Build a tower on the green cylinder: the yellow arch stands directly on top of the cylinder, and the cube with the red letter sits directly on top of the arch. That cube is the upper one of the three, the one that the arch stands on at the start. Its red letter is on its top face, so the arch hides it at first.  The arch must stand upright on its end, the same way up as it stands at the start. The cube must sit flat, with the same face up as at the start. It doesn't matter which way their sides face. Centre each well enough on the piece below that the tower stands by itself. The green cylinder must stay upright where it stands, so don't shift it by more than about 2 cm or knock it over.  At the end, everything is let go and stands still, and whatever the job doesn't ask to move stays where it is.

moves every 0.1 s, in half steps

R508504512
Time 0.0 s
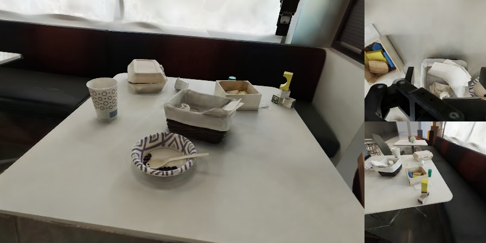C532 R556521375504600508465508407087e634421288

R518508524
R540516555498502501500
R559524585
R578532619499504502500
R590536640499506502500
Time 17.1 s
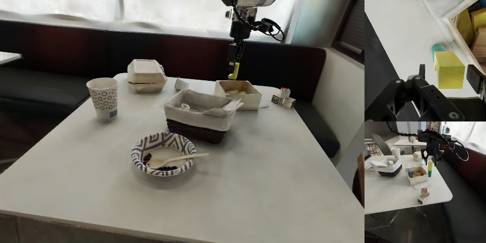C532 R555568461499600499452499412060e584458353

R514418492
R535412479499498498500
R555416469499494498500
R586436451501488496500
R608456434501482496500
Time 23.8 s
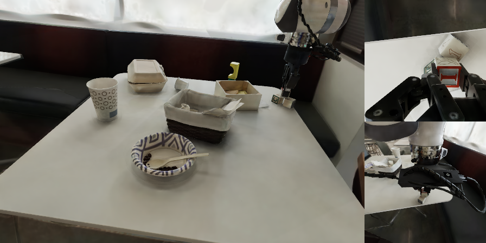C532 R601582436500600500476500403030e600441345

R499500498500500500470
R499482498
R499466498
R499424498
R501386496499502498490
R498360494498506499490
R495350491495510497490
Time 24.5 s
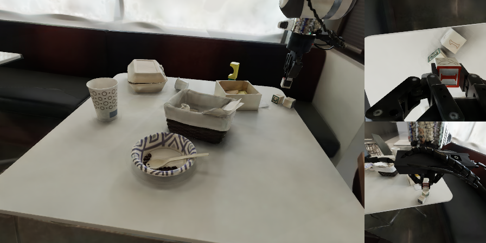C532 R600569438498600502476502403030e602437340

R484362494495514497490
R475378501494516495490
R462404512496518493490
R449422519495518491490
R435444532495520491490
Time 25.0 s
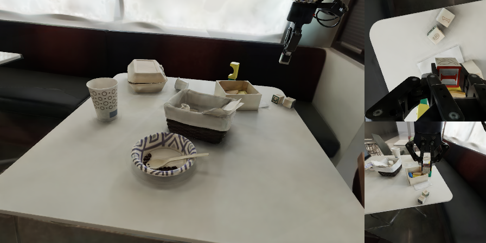C532 R592550440495600502469501405030e604431332

R423458542495520489490
R403476559495522489490
R385492574495524489490
R374508582495524489490
R369520585493524492490
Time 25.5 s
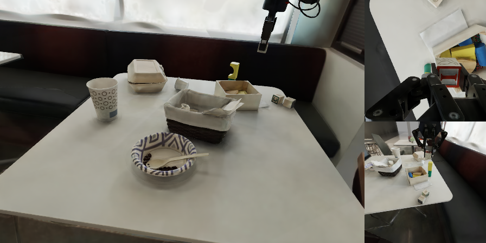C532 R572544449496600503460501409030e597436337

R384534579493520492490
R400544572496516493490
R431552556496512493490
R454558541496510493490
R476550526496508493490
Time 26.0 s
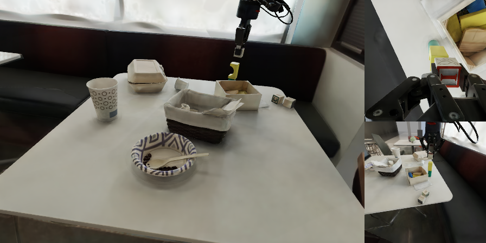C532 R556553459497600502455500411030e589448347

R488538516496506493490
R495526510496506495490
R496520507497506497490
R496510507497508497490
R498506507499506496490
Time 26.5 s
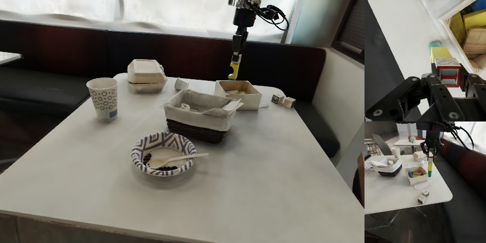C532 R556558459499600501455500411030e587452350

R498502507499506496490
R497500505499506496490
R497500505499506496490
R497500505499506496490
R497500505499506496490
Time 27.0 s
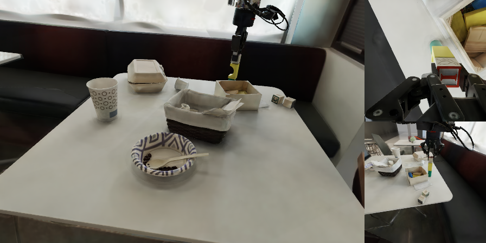C532 R555558460499600501454500411030e587453350

hold
hold
hold
R504498499
R506498498
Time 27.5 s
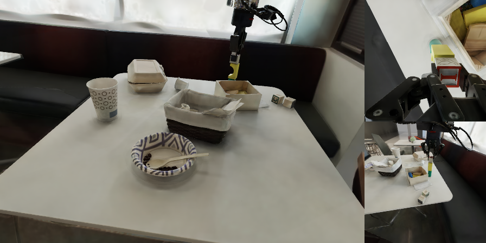C532 R554558460499600500452500412030e586454351

R506498498
R506498498
R504498499
hold
hold
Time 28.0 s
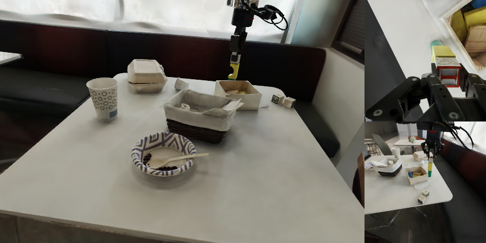C532 R555558461500600500452500412030e586454351

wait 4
R501500498
R499504498
R499506498
R499508498
R499510498
R499512498
R499512498
R499512498
R499510498501500502530
R498508501501500502530
R498508501501500502530
R497506503501500502523
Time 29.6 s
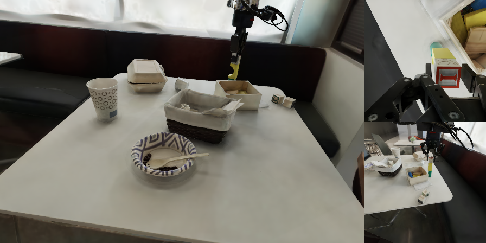C532 R556559460501600500452500412049e586454351

R497490503501500502529
R497472503501500502520
R497438503502500501526
R497408503501500502517
R499392498500500500514
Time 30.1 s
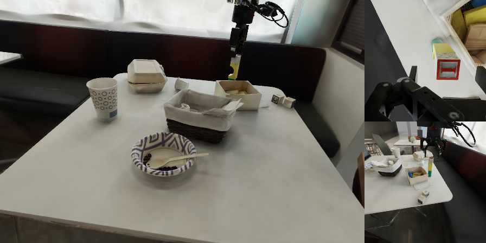C532 R555554461500600501452501412084e587453350

R503388495498500501508
R504410493
R504434493
R507460494
R507478494
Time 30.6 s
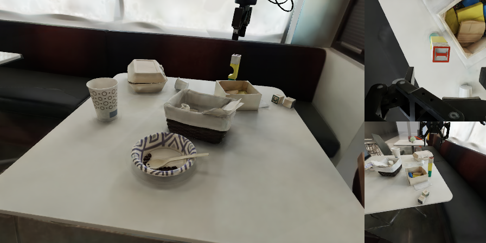C532 R554541461498600501453500412087e589448348

R507488496
R505490496
R505490496
R505490496
R504490499
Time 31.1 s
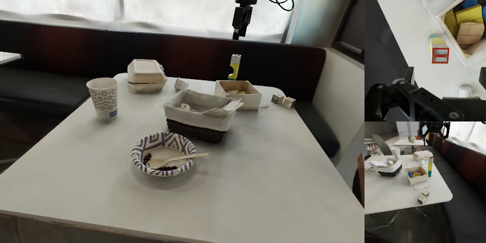C532 R555541460499600500452500412087e589448348

R502490499
R502494499
hold
hold
hold
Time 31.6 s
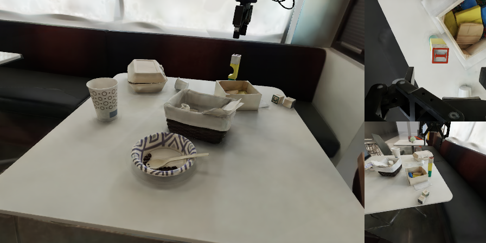C532 R555540461500600500452500412087e589448348

hold
hold
hold
hold
hold
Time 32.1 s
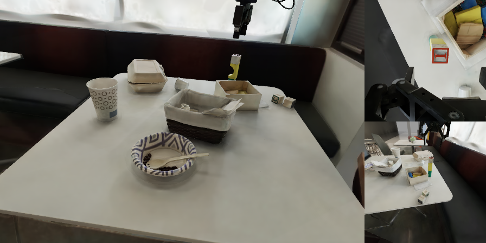C532 R555540461500600500452500412087e589448348

hold
hold
hold
hold
hold
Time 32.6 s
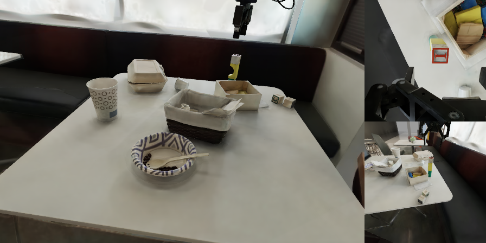C532 R555540461500600500452500412087e589448348

done
